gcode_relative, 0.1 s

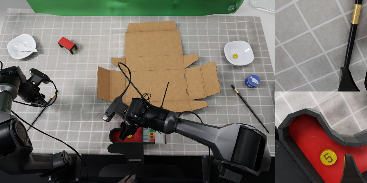R 145 39 114, 5 12 -99, 85 -53 -2, 29. L 235 419 61, -8 5 -100, -50 -87 0, 21. Camera 2 2 856, 34 2 -94, 2 -100 -2

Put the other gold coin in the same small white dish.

T1 G91 G1 X-3.6 Y1.2 Z0.6 A0.2 B-0.1 C-4.0 S34.5
